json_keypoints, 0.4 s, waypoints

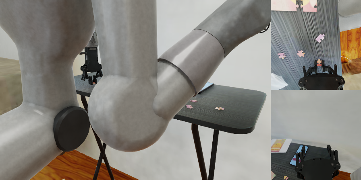R 459 -315 232, 92 28 -26, 29 -96 -2, 70. L 319 193 23, 0 0 -100, -99 17 0, 13. Camera -292 -451 238, 78 56 -28, 58 -82 0
{"right": {"points": [347.7, -348.4, 263.1, 445.6, -271.2, 233.2, 471.5, -357.8, 231.1]}, "left": {"points": [318.5, 192.3, 143.1, 302.2, 195.4, 23.1, 335.0, 189.7, 23.1]}}

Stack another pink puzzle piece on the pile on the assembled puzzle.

{"left": {"points": [335.3, 50.4, 156.1, 324.8, 57.5, 36.1, 346.8, 43.7, 36.2]}}
